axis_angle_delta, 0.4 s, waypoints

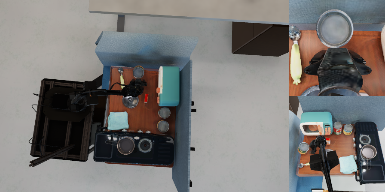R 334 176 21, -1 52 -85, 100 4 1, 50. Camera 388 -19 1152, -1 10 -100, 99 11 0

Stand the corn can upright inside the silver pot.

position: -0.6 2.5 -0.8; rotation: 0.98 0.20 0.07 5.5; gripper: 5.1
